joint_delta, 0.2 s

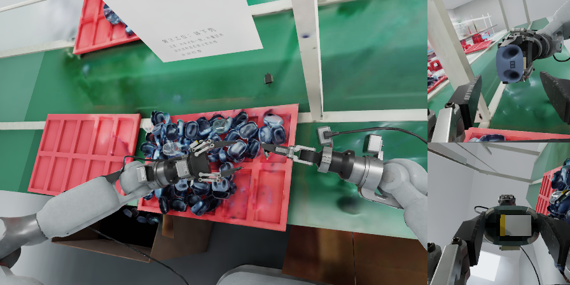R joints -11 29 -48 88 127 -37 -50, 475 -62 213, 16 97 16, 21 13 -97, 54. L joints 152 29 -89 -106 -65 -37 19, 453 6 219, 28 -96 -3, -94 -27 -23, 59. Camera 304 -200 861, 25 38 -89, 11 -93 -36

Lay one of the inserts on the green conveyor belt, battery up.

R548464480482467470502489 L436438511454480614544501
